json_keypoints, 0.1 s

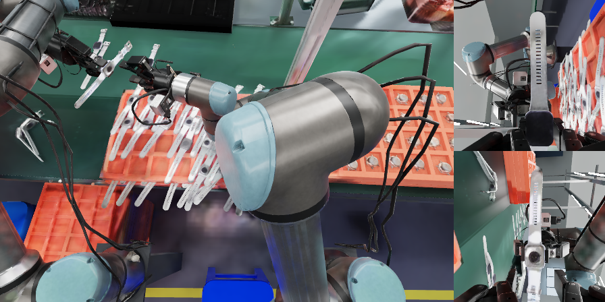R 529 279 236, 41 90 -14, 6 13 99, 50. L 550 355 228, -42 -91 -6, 2 5 -100, 35. Camera 72 -6 755, 39 1 -92, 2 -100 0
{"right": {"points": [479.5, 171.2, 253.2, 527.0, 274.6, 201.5, 530.8, 283.8, 270.5]}, "left": {"points": [599.7, 463.9, 234.8, 550.1, 356.5, 200.5, 549.0, 353.6, 255.7]}}

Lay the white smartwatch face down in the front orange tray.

{"right": {"points": [481.6, 173.7, 251.3, 529.4, 278.5, 202.7, 532.8, 285.8, 272.6]}, "left": {"points": [596.7, 463.0, 234.1, 546.6, 354.2, 222.2, 546.5, 353.9, 242.5]}}
